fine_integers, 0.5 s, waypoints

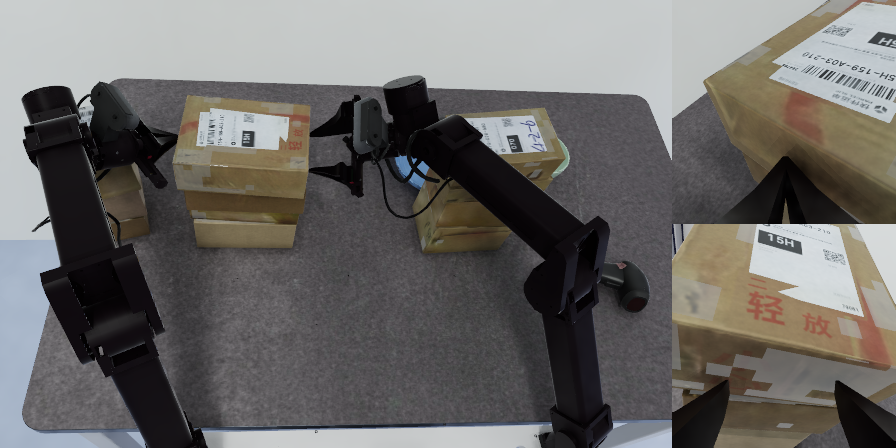R 458 100 232, 19 87 -46, 96 -7 27, 64. L 470 330 245, 56 -70 -44, -81 -58 -10, 0. Camera -116 189 911, 53 -14 -84, -8 -99 11
45802,10031,23173,-15636,-17069,-12181,6366,47005,33012,24532,20719,-11521,13642,0

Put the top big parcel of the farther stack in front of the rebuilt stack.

45616,10938,23078,-15413,-17052,-12302,6407,46846,31961,24386,20851,-11462,13596,0
